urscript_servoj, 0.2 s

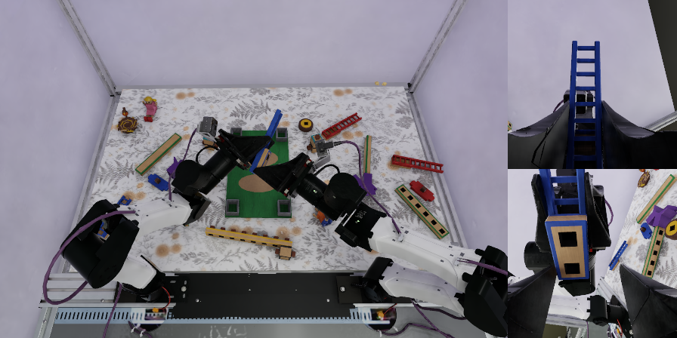R joints 49 58 30 30 0 66, 216 -3 277, 65 75 4, 33 -24 -91, 65. L joints -39 83 35 71 12 -88, 279 -7 317, 58 -72 39, -35 21 91, 31. Camera -169 11 944, 51 1 -86, 1 -100 -1
servoj([0.8583, 1.0043, 0.5302, 0.5233, 0.0058, 1.1579]) # right
rq_move(71) # right
servoj([-0.6722, 1.4520, 0.6182, 1.2472, 0.2042, -1.5337]) # left
rq_move(168) # left

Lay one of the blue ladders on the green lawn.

servoj([0.8610, 1.0076, 0.5524, 0.5431, 0.0183, 1.1670]) # right
rq_move(69) # right
rq_move(255) # left
